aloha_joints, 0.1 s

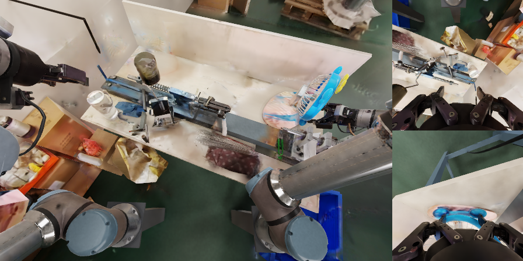R joints 29 -63 110 -112 -46 -123, 508 -558 42, 47 61 -64, -79 61 0, 88. L joints 71 -125 112 -103 -82 -16, 379 358 405, 46 0 -89, 0 100 0, 88. Camera 80 0 752, 42 2 -91, 3 -100 -1
[1.241, -2.185, 1.962, -1.794, -1.425, -0.287, 1.00, 0.506, -1.101, 1.927, -1.957, -0.797, -2.144, 1.00]

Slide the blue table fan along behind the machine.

[1.241, -2.185, 1.962, -1.794, -1.425, -0.287, 1.00, 0.540, -1.114, 1.956, -2.004, -0.783, -2.101, 1.00]
